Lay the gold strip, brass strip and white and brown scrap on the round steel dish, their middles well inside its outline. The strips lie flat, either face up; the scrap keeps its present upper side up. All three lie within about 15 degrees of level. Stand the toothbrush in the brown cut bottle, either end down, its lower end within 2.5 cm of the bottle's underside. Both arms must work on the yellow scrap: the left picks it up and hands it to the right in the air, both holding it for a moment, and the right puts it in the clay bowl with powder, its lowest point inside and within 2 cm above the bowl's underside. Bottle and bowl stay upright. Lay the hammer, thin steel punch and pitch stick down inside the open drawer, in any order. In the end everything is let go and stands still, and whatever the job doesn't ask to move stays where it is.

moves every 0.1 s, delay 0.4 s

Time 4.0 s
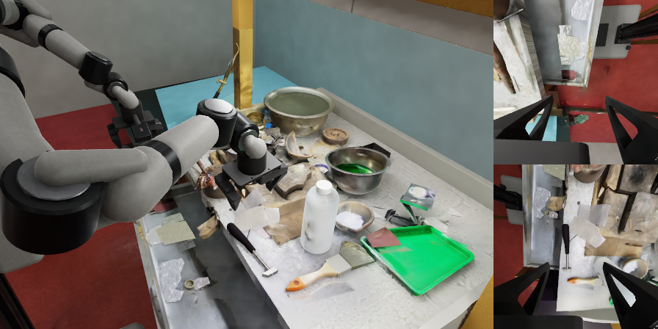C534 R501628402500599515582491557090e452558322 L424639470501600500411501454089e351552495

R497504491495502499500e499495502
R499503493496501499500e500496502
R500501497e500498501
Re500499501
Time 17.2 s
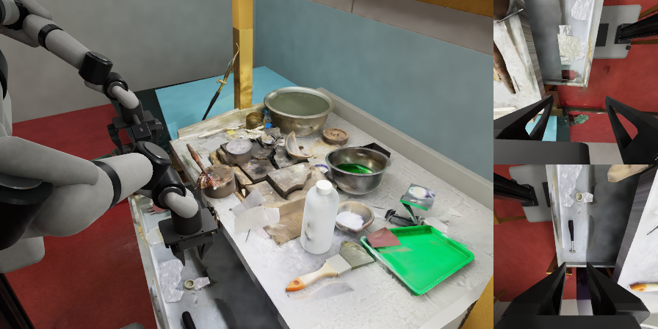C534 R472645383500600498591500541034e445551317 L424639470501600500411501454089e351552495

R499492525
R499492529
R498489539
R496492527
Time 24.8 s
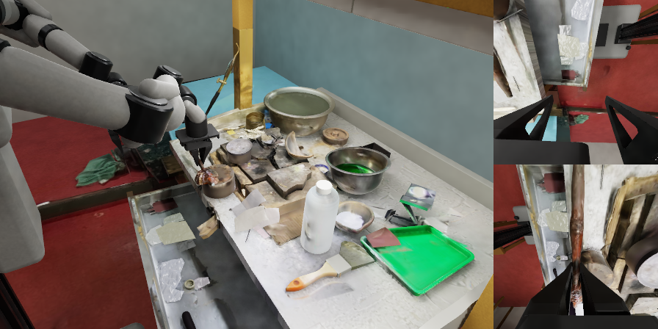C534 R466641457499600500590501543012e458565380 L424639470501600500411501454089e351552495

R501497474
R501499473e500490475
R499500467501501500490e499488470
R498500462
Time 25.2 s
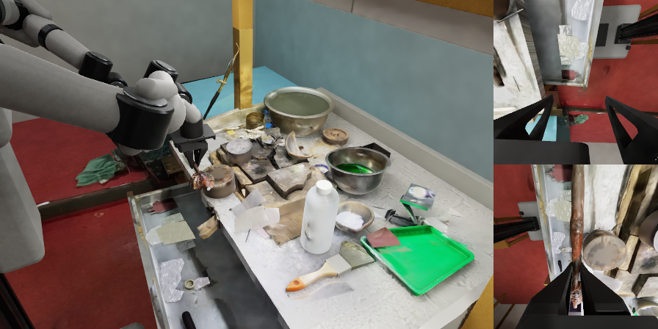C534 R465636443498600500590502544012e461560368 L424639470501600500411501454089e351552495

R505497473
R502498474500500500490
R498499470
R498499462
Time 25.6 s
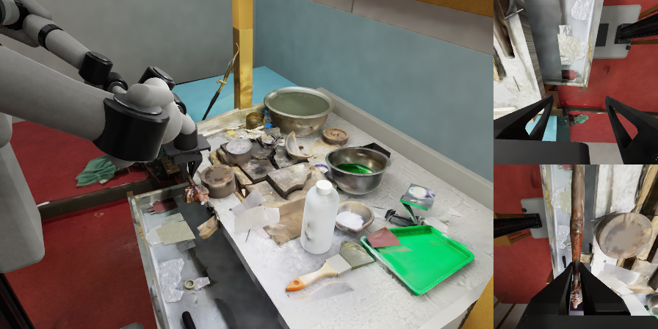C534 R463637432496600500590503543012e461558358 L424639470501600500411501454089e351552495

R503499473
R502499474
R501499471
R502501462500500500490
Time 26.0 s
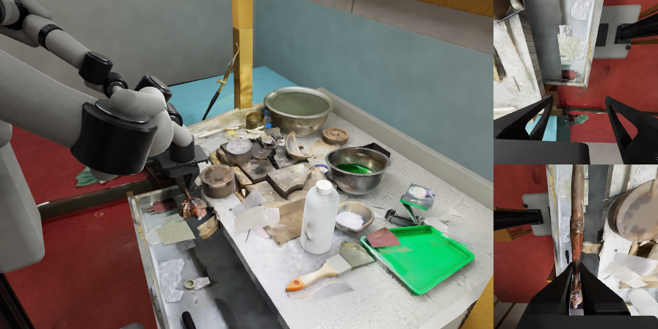C534 R462638420495600500590504543012e459555347 L424639470501600500411501454089e351552495

R507500473
R509500475
R508503472
R509506463
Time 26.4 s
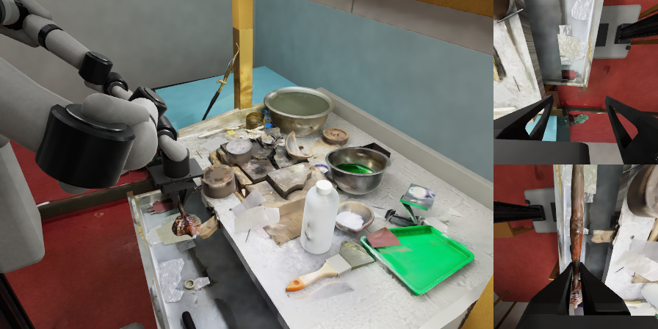C534 R461639408494600500590506544012e456551336 L424639470501600500411501454089e351552495

R510503473
R511503477501500499490
R513507475e486488488
R516511465e485489487
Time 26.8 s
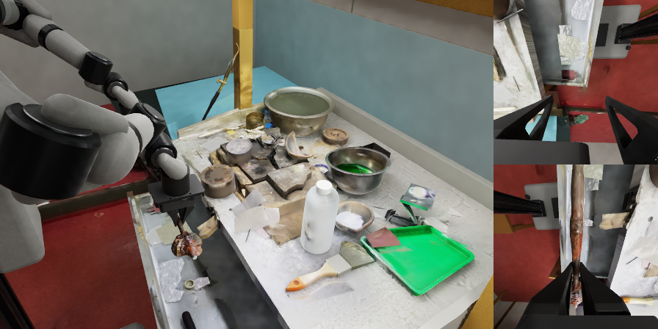C534 R463642394494600500590506543012e449547326 L424639470501600500411501454089e351552495

R516506474
R516508482501500498490
R515517479
R517523472
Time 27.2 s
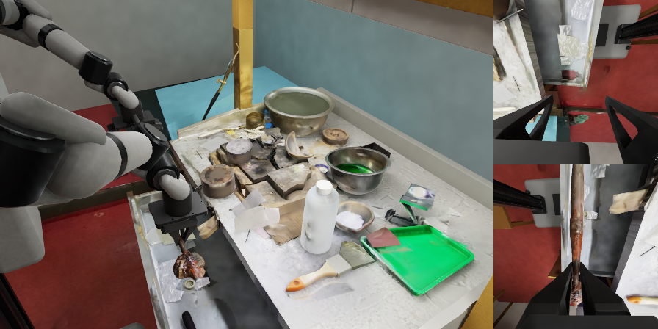C534 R464645385492600501589507545012e445544321 L424639470501600500411501454089e351552495

R513516478
R507520487500500500490
R507527491
R509534488
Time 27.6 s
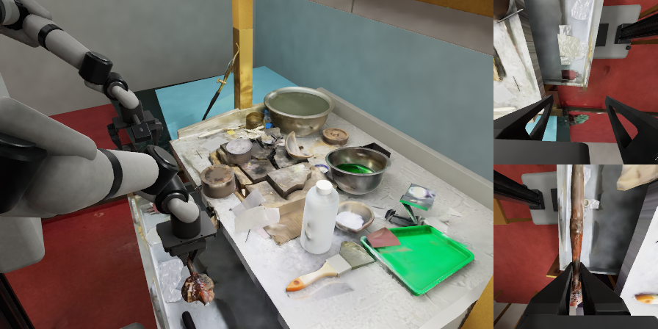C534 R470651377493600502589506545012e442544318 L424639470501600500411501454089e351552495

R505523495
R505523502
R509528505501499499490
R507535505
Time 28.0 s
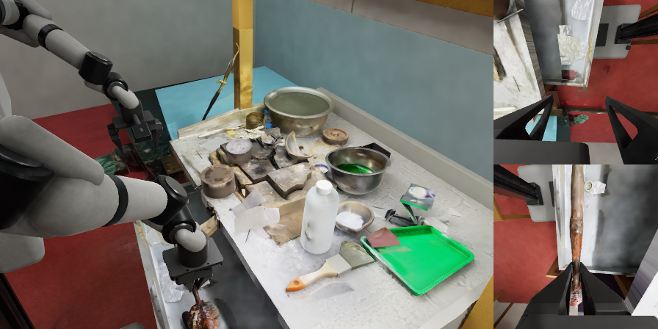C534 R472663368492600500590508543012e444548318 L424639470501600500411501454089e351552495

R502525504
R504524507
R511528507
R513533507
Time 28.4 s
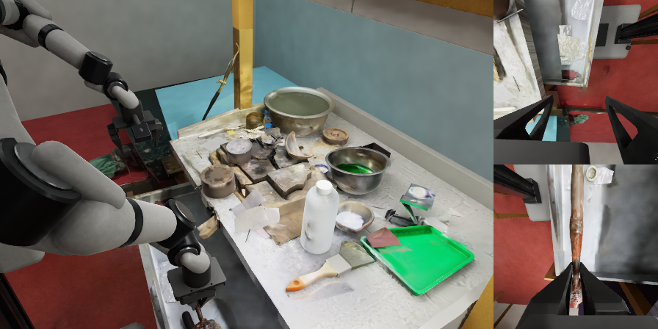C534 R473675367491600500590508543012e447556321 L424639470501600500411501454089e351552495

R504525507501499500490
R510522511
R521521514
R524521515
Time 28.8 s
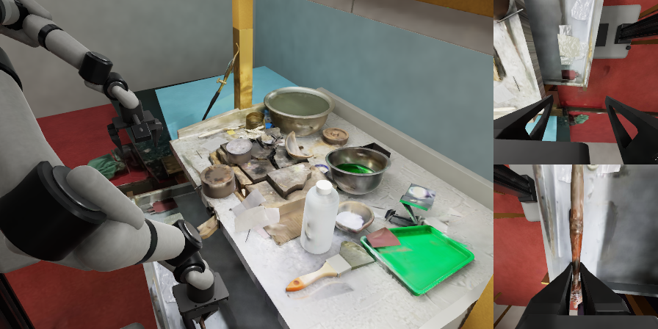C534 R474687368491600500590508543012e451565325 L424639470501600500411501454089e351552495

R515519513
R507511509
R505509506
R507509505
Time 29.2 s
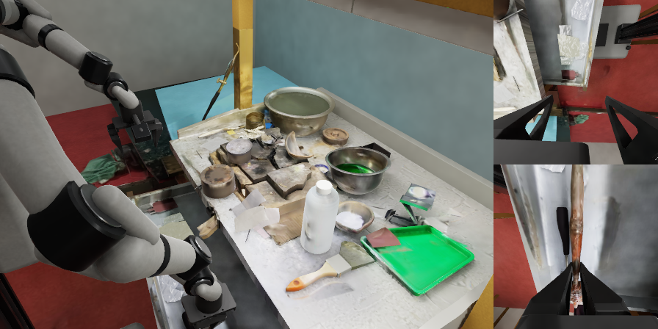C534 R478695370492600500590507544012e452573329 L424639470501600500411501454089e351552495

R509509505
R506508506
R507506505
R506505505
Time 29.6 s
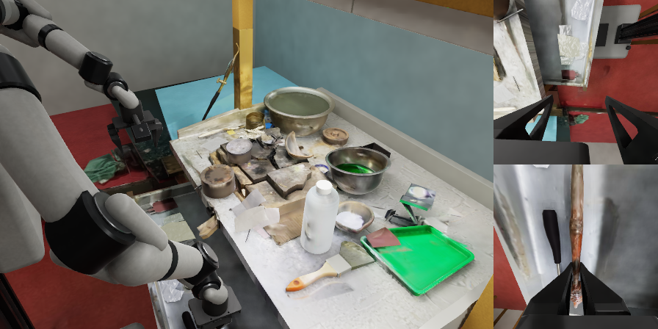C534 R480701372491600500589508544012e453579332 L424639470501600500411501454089e351552495

R506505504
R506505505
R506503505
R505501504
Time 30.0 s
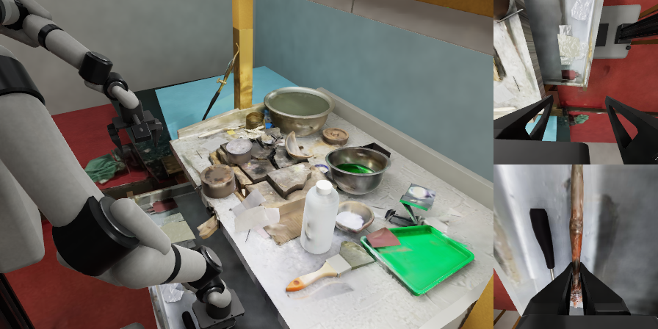C534 R482705373491600500589508544012e453583335 L424639470501600500411501454089e351552495

R505499503
R506498503
R506497503
R506497503
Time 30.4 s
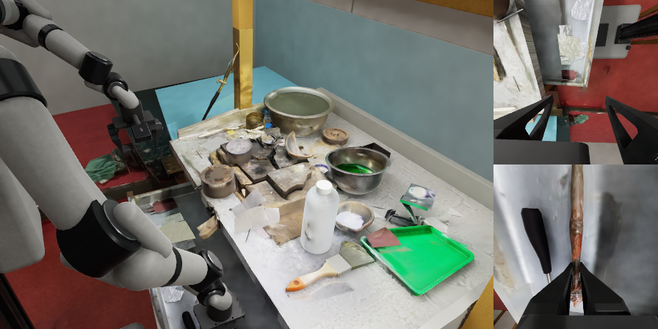C534 R482708373491600500589508544013e453585336 L424639470501600500411501454089e351552495

R503498502
R503499502
R502499501
R502499501
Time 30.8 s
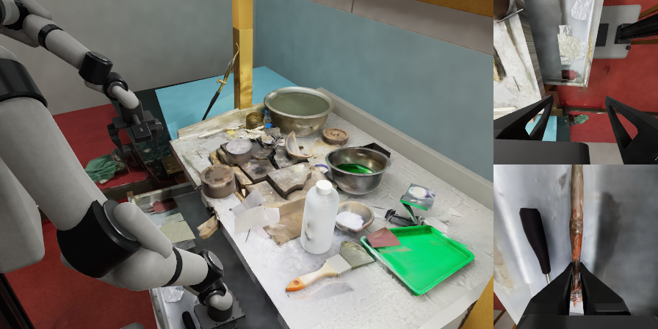C534 R482708373491600501589508544013e453585336 L424639470501600500411501454089e351552495

hold
hold
R501499500501500501519
R500500500501500501519
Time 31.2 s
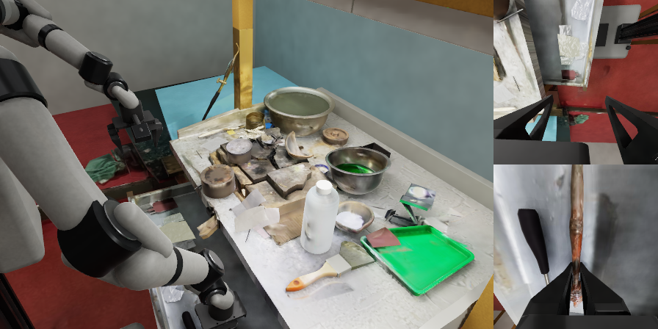C534 R483708374491600501589508544013e453585336 L424639470501600500411501454089e351552495

R501500498500500500516
R498501498
R498501498
hold
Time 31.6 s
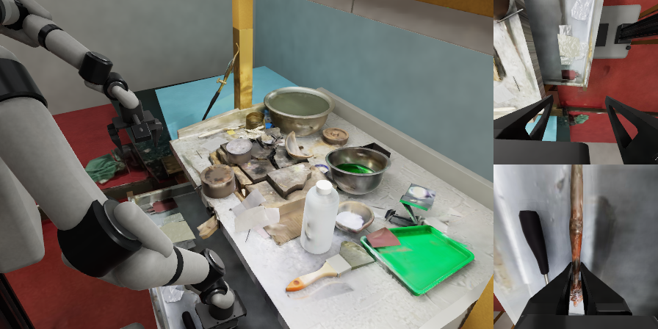C534 R483707374491600502589508545021e453585336 L424639470501600500411501454089e351552495

hold
R499498499
R499494499
R500488499
R499484498
R496474498500499500500
R494466496499498500500
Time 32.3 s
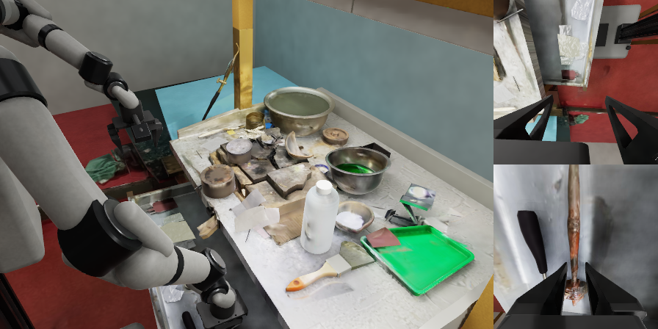C534 R484707375491600502589507545030e453584336 L424639470501600500411501454089e351552495

R494454496499497500500
R494446495500496499500
R493442495500496499500
R491443493499496499500
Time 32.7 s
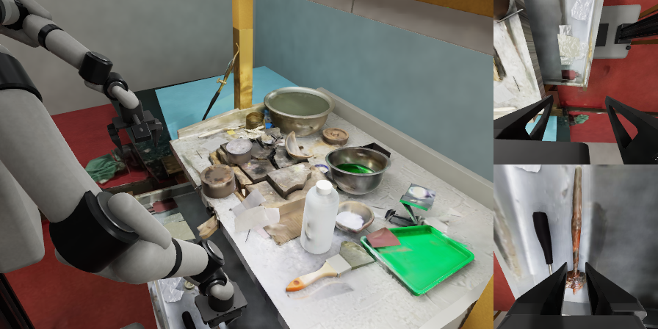C534 R483699375492600502588506547030e453577333 L424639470501600500411501454089e351552495

R492443498500496499500
R495443503500496499500
R502445512500496498500
R505448519500495499500
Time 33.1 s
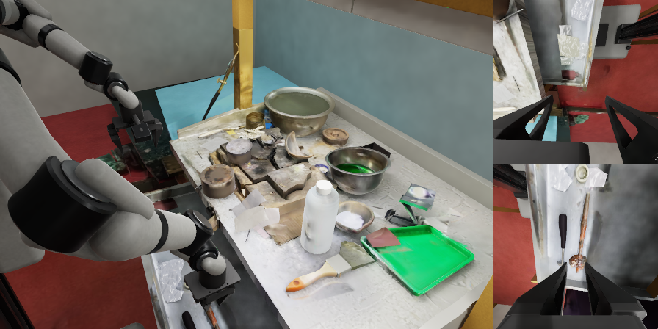C534 R479678374493600501585506553030e451561326 L424639470501600500411501454089e351552495

R509454529500494499500
R513458535500495499500
R517460542501495499500
R515463545501494500500
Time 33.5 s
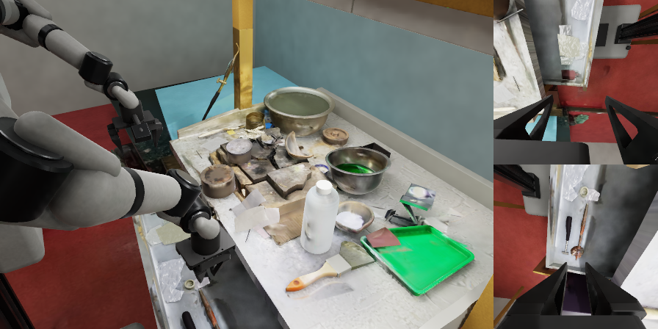C534 R478656377494600500581505559030e446547321 L424639470501600500411501454089e351552495

R518467543501494500500
R521469543501494499500
R520478539501495500500
R518486535500495500500
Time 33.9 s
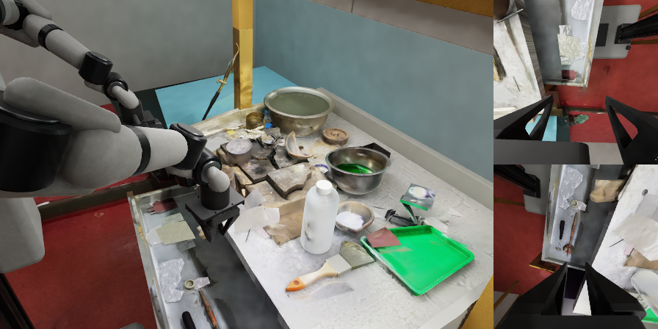C534 R485638392495600500575504566030e448542326 L424639470501600500411501454089e351552495

R519491530500496500500
R511495519500497500500e509510512
R512499519500497500500e509513513
R517503521499496501500
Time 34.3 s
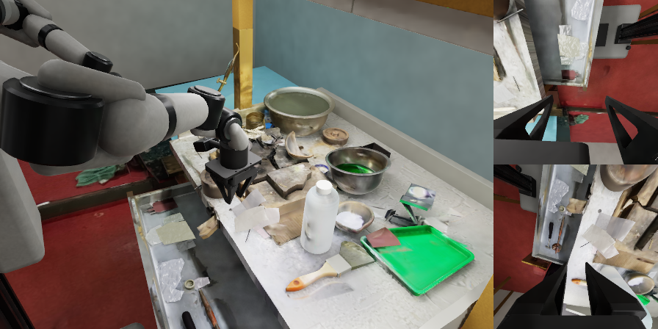C534 R495628407497600500571502570030e453543335 L424639470501600500411501454089e351552495

R522502529500495501500
R512499521501497500500
R512502520501497500500
R519503522500496500500
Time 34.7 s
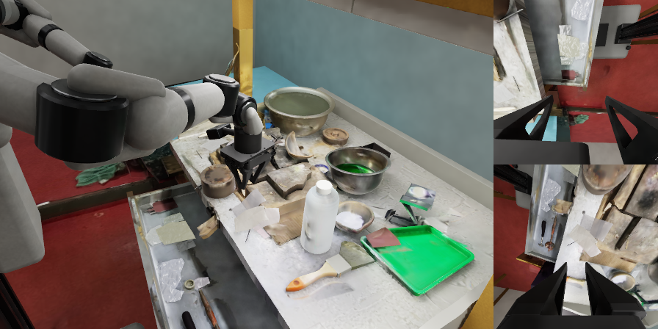C534 R502626415498600499569502573030e457546342 L424639470501600500411501454089e351552495

R524503528500496500500
R510503521500497501500
R510509520500497501500
R515513519500496501500
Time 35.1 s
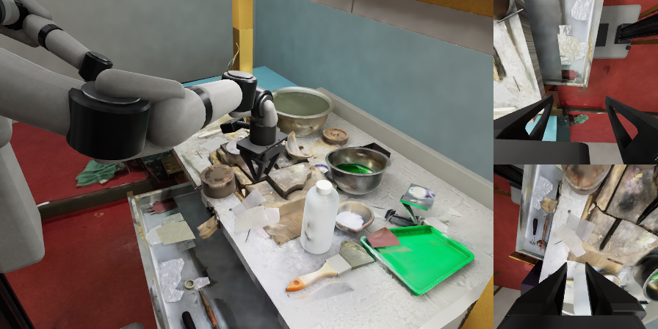C534 R511626422499600500566500575030e460551350 L424639470501600500411501454089e351552495

R516513520500497501500
R508512519500497501500
R502507513
R499508508
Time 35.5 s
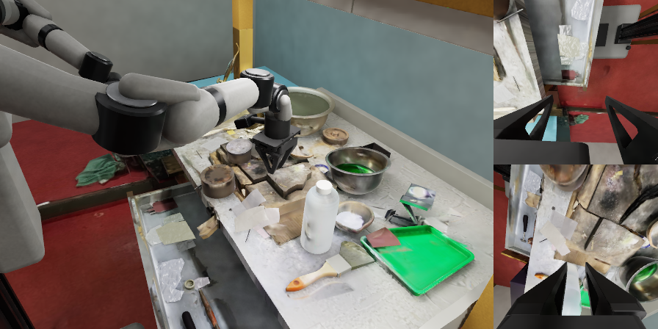C534 R519628430500600500563500578030e462555361 L424639470501600500411501454089e351552495

R502511504e499502511
R502513504500499500500e498502511
R500510505
R498508507
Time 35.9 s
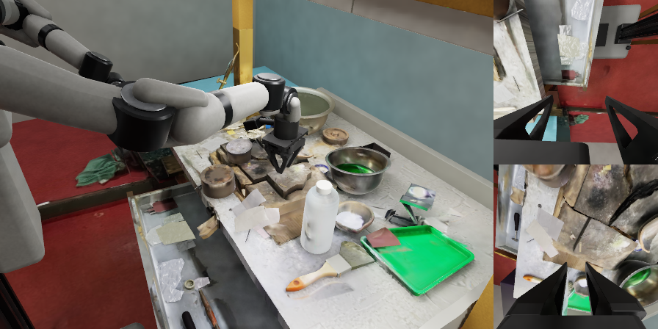C534 R522631435500600500561500579030e462559369 L424639470501600500411501454089e351552495

R500508505
R500510503
R500509504
R500504505
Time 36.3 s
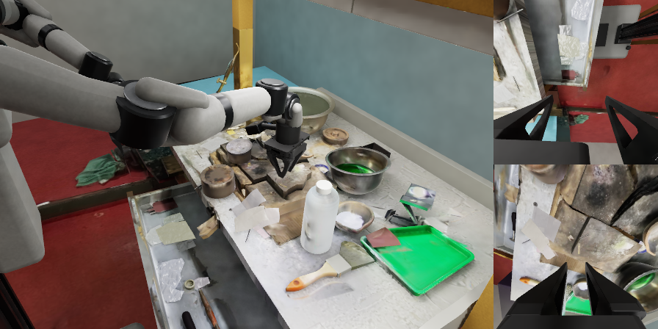C534 R523634435499600499561501579030e462560371 L424639470501600500411501454089e351552495

R500502505
R500500504
R500501503
R499501503
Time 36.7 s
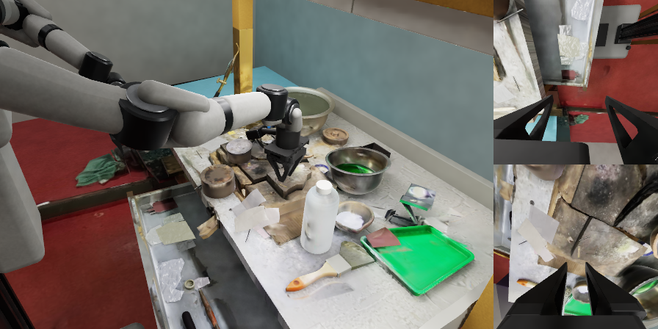C534 R523638435499600498560502580030e462562373 L424639470501600500411501454089e351552495

R499501503
R499500503
R499500502
R500500502
hold
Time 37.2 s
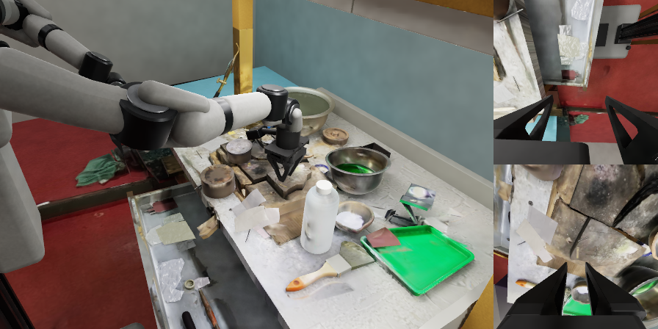C534 R523638436500600499560501580030e462562374 L424639470501600500411501454089e351552495

hold
hold
hold
R501506499500500500486
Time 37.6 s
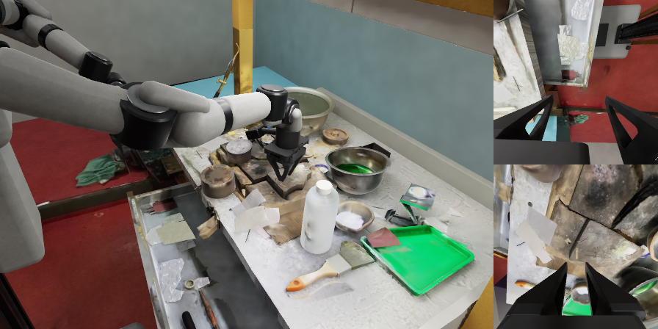C534 R523638436499600500560501580030e462562374 L424639470501600500411501454089e351552495

R501511500500501500486
R500513500500502501493
R499511501
R500508501500501500500
R500506501
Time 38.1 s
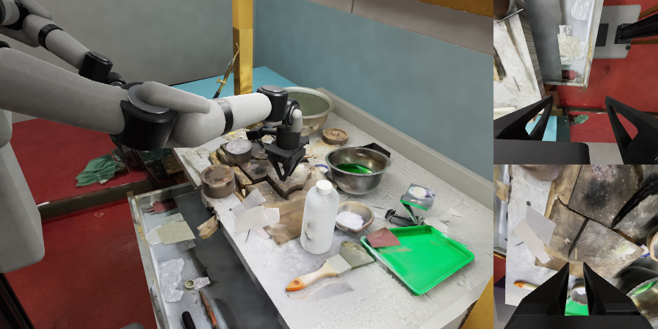C534 R524639436500600500560500580019e462562374 L424639470501600500411501454089e351552495

R500506501
R501507500
R500506500
R499504500
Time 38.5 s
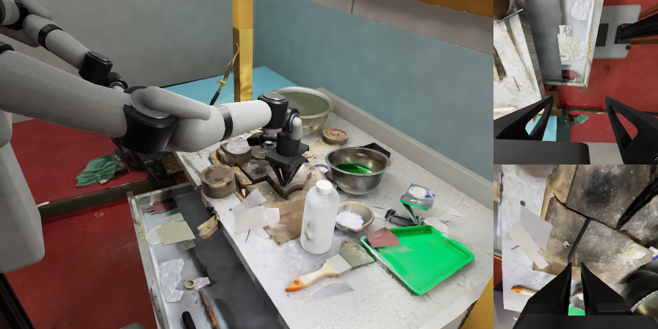C534 R524643436499600499562501579015e461565376 L424639470501600500411501454089e351552495

R499502501
R499502501
R499502500
R499502500
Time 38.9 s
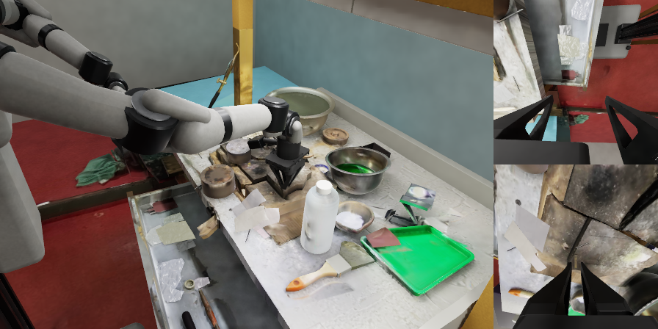C534 R524645436499600499562501578015e461566377 L424639470501600500411501454089e351552495

hold
R499502500
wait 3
R499502500500501500495
R499503500500501500495
R498502500500500501494
R498501499500500501495
R498502499500500501495
R499501498
R499501498
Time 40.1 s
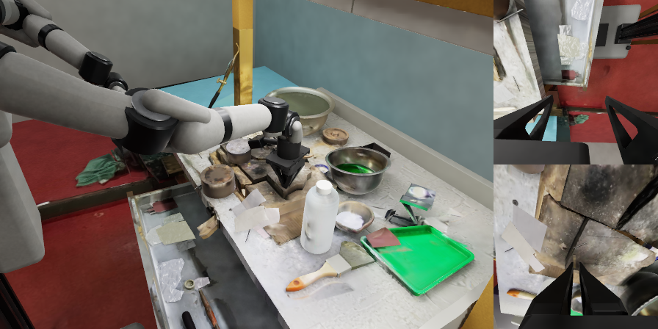C534 R524645437500600501562499578008e461566377 L424639470501600500411501454089e351552495

R499501498
R499501499499500500505
R499501499
R499501499
R499501499
R499501499
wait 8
R499501499
hold
R499498499
R499495499
R500488500
R501481501
R498468509502501497500
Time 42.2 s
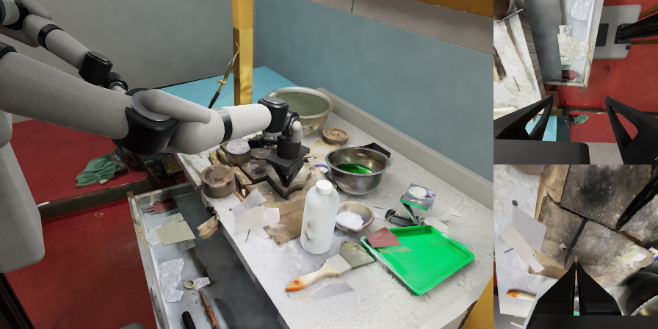C534 R524645437500600501562499578003e461566377 L424639470501600500411501454089e351552495

R495458516503501495500
R490461525503500494500
R486472527502500494500
R482480529502499495500
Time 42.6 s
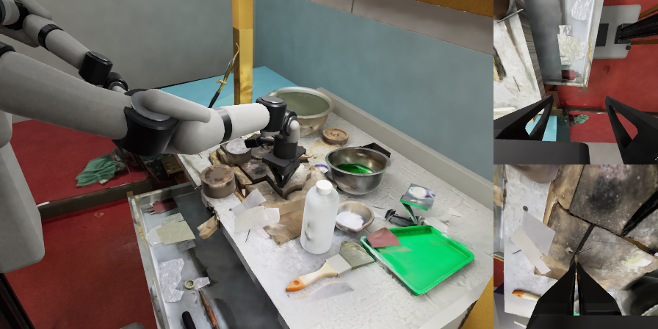C534 R520643437497600499563503578003e461564375 L424639470501600500411501454089e351552495

R490485520502499496500
R490486523503500496500
R485486529504500495500
R477487537504498495500
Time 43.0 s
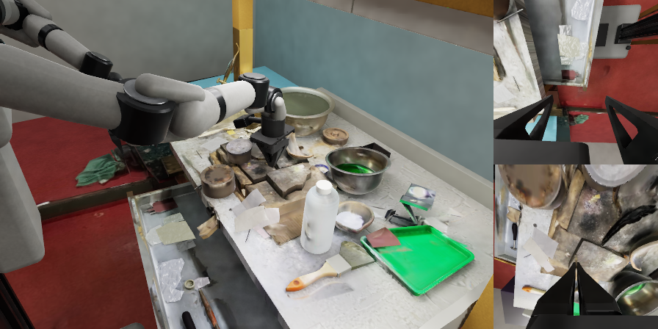C534 R514634444501600500563499578003e461559373 L424639470501600500411501454089e351552495

R485487529503498495500
R487488528504499495500
R486490529504500494500
R483492530503499495500
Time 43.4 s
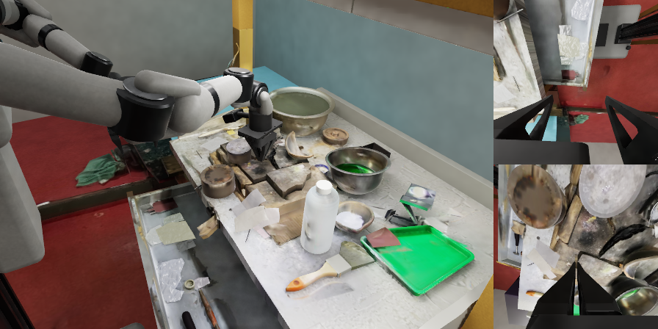C534 R507634451502600501564498577003e461559375 L424639470501600500411501454089e351552495

R483490529503498496500
R491494523503499495500
R497500517503500495500
R499500514503499495500
